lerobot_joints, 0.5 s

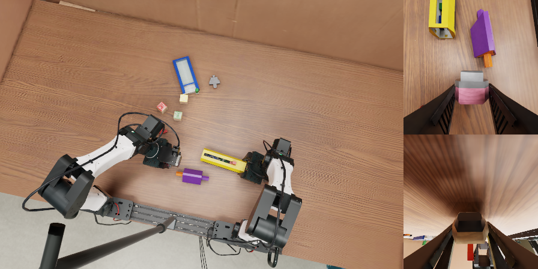R joints -10 97 43 -42 -30 84, 240 -210 23, 5 50 -86, -99 11 1, 50. L joints -26 89 43 -34 26 66, 207 64 50, -7 -46 -88, -100 9 3, 50. Camera 55 -100 1172, 23 5 -97, 21 -98 0
{"right_j1.pos": -10.3, "right_j2.pos": 97.0, "right_j3.pos": 43.0, "right_j4.pos": -42.1, "right_j5.pos": -30.4, "right_j6.pos": 84.3, "right_grip.pos": 51, "left_j1.pos": -26.0, "left_j2.pos": 89.2, "left_j3.pos": 42.9, "left_j4.pos": -34.5, "left_j5.pos": 26.1, "left_j6.pos": 66.0, "left_grip.pos": 51}

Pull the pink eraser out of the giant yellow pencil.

{"right_j1.pos": -10.3, "right_j2.pos": 97.0, "right_j3.pos": 43.0, "right_j4.pos": -42.1, "right_j5.pos": -30.4, "right_j6.pos": 84.3, "right_grip.pos": 44, "left_j1.pos": -23.1, "left_j2.pos": 85.7, "left_j3.pos": 33.2, "left_j4.pos": -30.2, "left_j5.pos": 24.0, "left_j6.pos": 70.5, "left_grip.pos": 44}
